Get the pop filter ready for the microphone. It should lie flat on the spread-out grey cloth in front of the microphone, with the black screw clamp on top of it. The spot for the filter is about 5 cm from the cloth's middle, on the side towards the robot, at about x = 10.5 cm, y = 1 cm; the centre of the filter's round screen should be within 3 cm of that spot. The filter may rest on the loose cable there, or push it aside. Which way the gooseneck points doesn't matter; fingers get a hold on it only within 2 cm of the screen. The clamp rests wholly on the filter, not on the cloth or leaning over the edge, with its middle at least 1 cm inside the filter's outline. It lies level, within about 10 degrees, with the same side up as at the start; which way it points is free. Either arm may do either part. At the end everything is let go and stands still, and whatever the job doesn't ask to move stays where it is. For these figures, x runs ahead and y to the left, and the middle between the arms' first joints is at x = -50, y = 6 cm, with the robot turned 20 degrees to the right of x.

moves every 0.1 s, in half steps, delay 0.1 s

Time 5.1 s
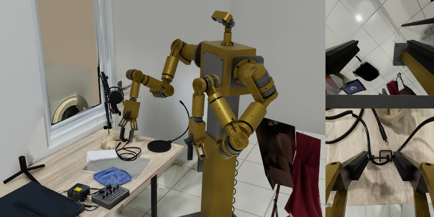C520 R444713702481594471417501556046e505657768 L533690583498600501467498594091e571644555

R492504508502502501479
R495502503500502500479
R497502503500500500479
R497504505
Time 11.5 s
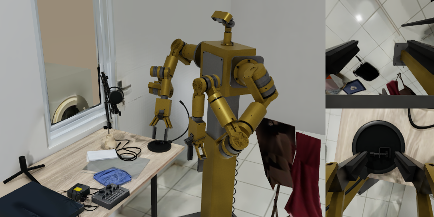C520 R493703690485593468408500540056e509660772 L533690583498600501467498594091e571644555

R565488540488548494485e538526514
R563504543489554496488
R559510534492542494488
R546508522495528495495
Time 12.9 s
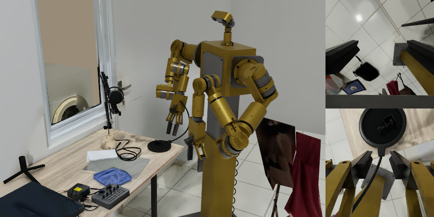C520 R510702699477591467433510573036e518665774 L533690583498600501467498594091e571644555

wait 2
R497516497
R492532492
R492536494
R493534496e471504515
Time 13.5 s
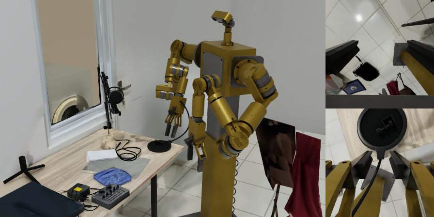C520 R508706698476591466433510574036e517666775 L533690583498600501467498594091e571644555

R495528495e464498512
R485522495
R491512498500500500463
R498504500500500500463
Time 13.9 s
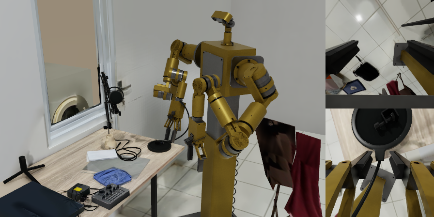C520 R508712697477592467433510574023e513667778 L533690583498600501467498594091e571644555

R500500500500500500476e484494500
R502500500500500500482e484494500
R496500499500500500482
R498500500500500500482
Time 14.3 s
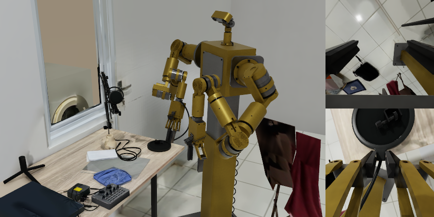C520 R508712697477591467433510573018e512666777 L533690583498600501467498594091e571644555

R498484500
R500466500
R500456498
R501454496e478470476
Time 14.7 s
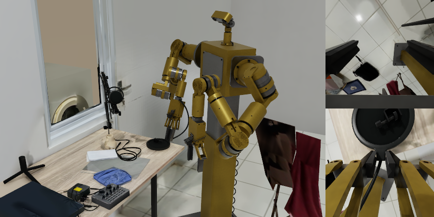C520 R507708698477592468433509574018e510664776 L533690583498600501467498594091e571644555

R501474496e480478484
R495488495
hold
hold
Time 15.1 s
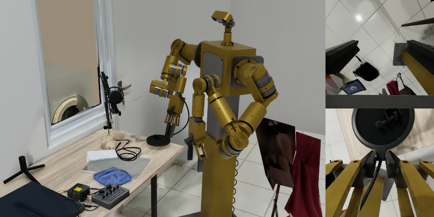C520 R507703697477591467433510574018e508661773 L533690583498600501467498594091e571644555

R489500490
R481500482500496500490
R468498470500494500490
R458498462500494500490e467476491
R448496454500494500490e463470490
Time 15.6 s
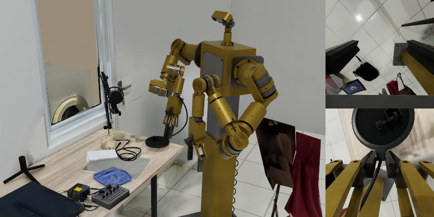C520 R503704691479592466430510571018e505659772 L533690583498600501467498594091e571644555

R439496448500492502490
R438496447500494500490
R438496447500494500490
R438496445500492500490
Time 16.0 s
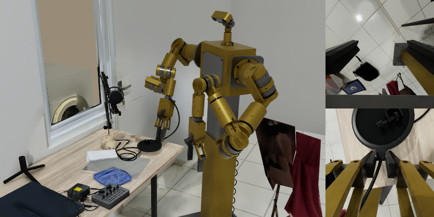C520 R491704680481592465426509566018e499652769 L533690583498600501467498594091e571644555

R440498444500492500490
R440498444500492500490
R442498444500492500490
R442498446500494500490
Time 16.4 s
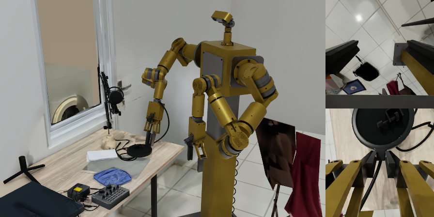C520 R477705669482592465422509561018e496643765 L533690583498600501467498594091e571644555

R445500447500494500490
R452500454500494500490
R462498460
R472498469500498500490
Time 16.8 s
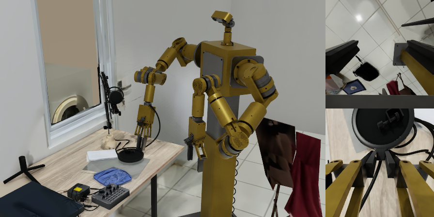C520 R467706659484592464419509558018e495632759 L533690583498600501467498594091e571644555

R480498478e495452487
R491496488e493472496
R495494497
hold
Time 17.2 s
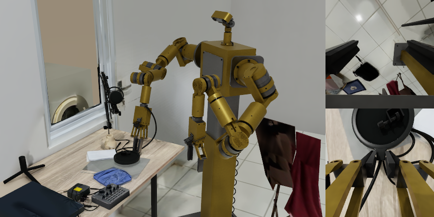C520 R464706656485592464419509558018e495625756 L533690583498600501467498594091e571644555

hold
hold
R500508500
R500518500
R500522500
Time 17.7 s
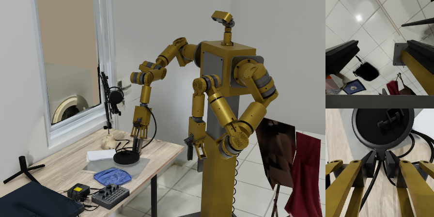C520 R463706656484592463419509558018e495625756 L533690583498600501467498594091e571644555

R502522501
R502512501500498500515
R500506502500498500515
R498502500500500500514
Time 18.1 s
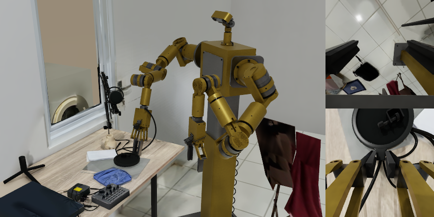C520 R464708655484592463418509557028e495626756 L533690583498600501467498594091e571644555

hold
hold
hold
R504480509
R506460517
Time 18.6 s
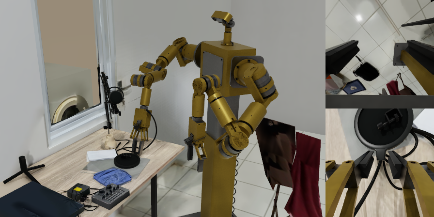C520 R465707656485592463418509556031e494627757 L533690583498600501467498594091e571644555

R499440529498500500507
R491426543500500500507
R481438541500500502511
R477452532499500502508
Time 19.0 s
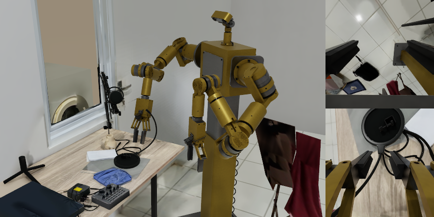C520 R466695663485592463418509556038e490630761 L533690583498600501467498594091e571644555

R486476518498500500505
R491494506
hold
hold
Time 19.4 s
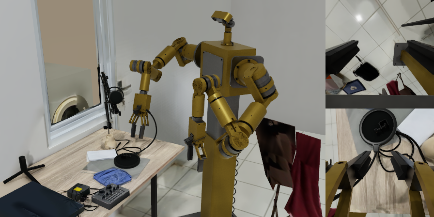C520 R464691665485591462418510556042e487630763 L533690583498600501467498594091e571644555

hold
hold
hold
hold
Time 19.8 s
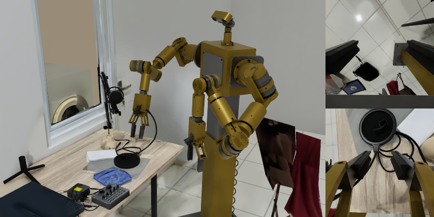C520 R463691665485591462418510556042e487630763 L533690583498600501467498594091e571644555

hold
hold
hold
hold
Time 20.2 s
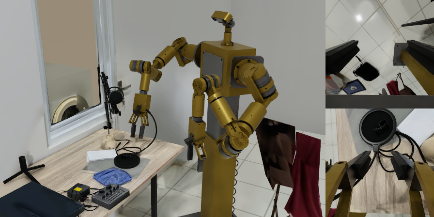C520 R463691665485591462418510556042e487630763 L533690583498600501467498594091e571644555

hold
hold
hold
hold
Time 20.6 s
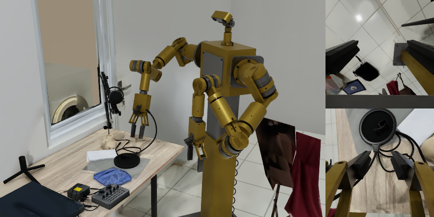C520 R463691665485591462418510556042e487630763 L533690583498600501467498594091e571644555

done
